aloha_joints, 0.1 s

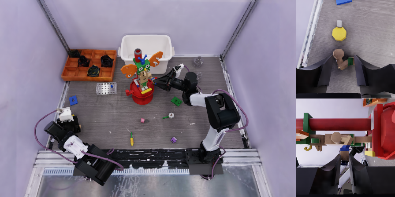R joints 15 102 47 55 -49 89, 366 -42 213, 42 91 1, 1 1 -100, 18. L joints 56 44 9 -7 32 31, 183 442 42, 79 23 -56, 22 -97 -9, 48. Camera -171 7 968, 49 -1 -87, -1 -100 0
[0.979, 0.772, 0.164, -0.120, 0.558, 0.547, 0.56, 0.258, 1.789, 0.825, 0.960, -0.863, 1.559, 0.21]

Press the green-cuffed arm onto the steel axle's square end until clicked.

[0.986, 0.765, 0.163, -0.158, 0.519, 0.564, 0.55, 0.258, 1.789, 0.825, 0.960, -0.863, 1.559, 0.00]
